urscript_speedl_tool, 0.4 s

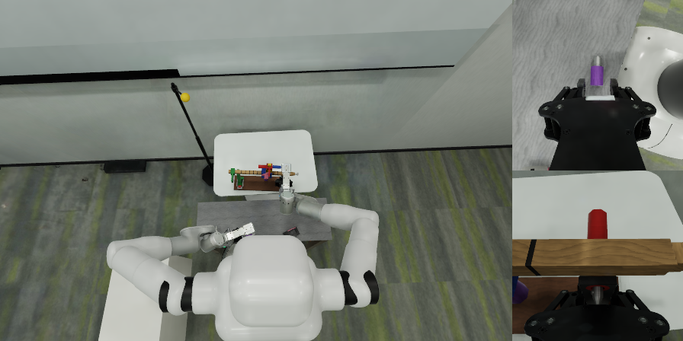R 120 1271 469, 3 71 71, 100 0 -5, 24. L -80 1289 175, 46 87 19, 37 1 -93, 34. Camera 1368, -2 93 38, 100 2 0

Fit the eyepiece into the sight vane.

speedl(in_tool([0.000, 0.000, 0.000, 0.00, 0.00, 0.00]), a=5) # right
rq_move(255) # right
speedl(in_tool([-0.001, 0.000, 0.046, 0.00, 0.01, -0.05]), a=5) # left
rq_move(133) # left
